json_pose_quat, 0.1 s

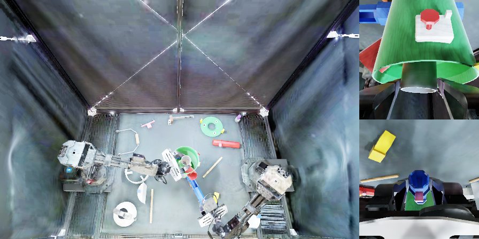R -161 -134 84, 63 31 -72, -44 90 1, 33. L 28 -32 226, 35 -61 -71, 88 47 3, 51. Camera -248 10 1228, 45 -1 -89, 0 -100 1
{"right": {"position": [-0.161, -0.134, 0.084], "rotation": [0.366, -0.207, 0.903, 0.087], "gripper": 0.033}, "left": {"position": [0.028, -0.032, 0.226], "rotation": [0.334, 0.479, 0.790, -0.186], "gripper": 0.051}}

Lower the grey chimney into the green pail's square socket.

{"right": {"position": [-0.154, -0.129, 0.082], "rotation": [0.372, -0.208, 0.901, 0.084], "gripper": 0.000}, "left": {"position": [0.026, -0.032, 0.226], "rotation": [0.333, 0.481, 0.788, -0.188], "gripper": 0.010}}
